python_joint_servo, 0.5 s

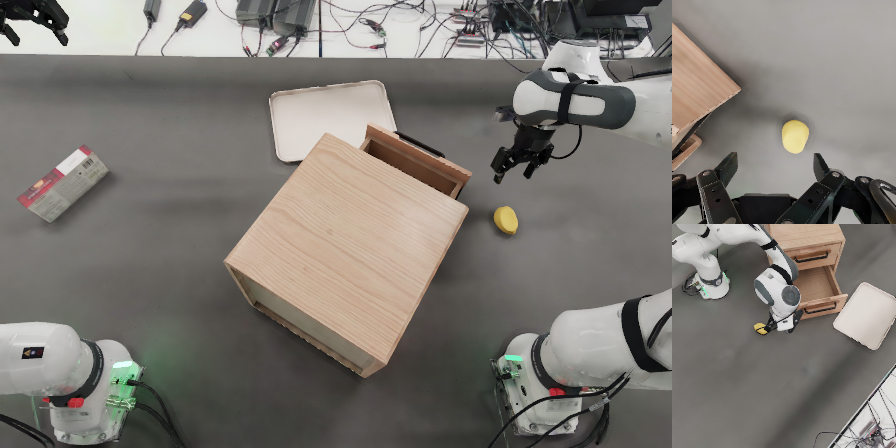R joints -11 8 13 -127 2 115 -13, 439 20 146, -35 6 -94, 22 -97 -14, 85. Camera -44 515 1044, 39 -4 -92, -4 -100 2
arm.servo_j([-0.200, 0.144, 0.224, -2.223, 0.032, 2.013, -0.221])
arm.gripper.move(0.085)

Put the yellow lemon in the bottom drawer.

arm.servo_j([-0.190, 0.105, 0.213, -2.336, -0.049, 2.121, -0.098])
arm.gripper.move(0.086)
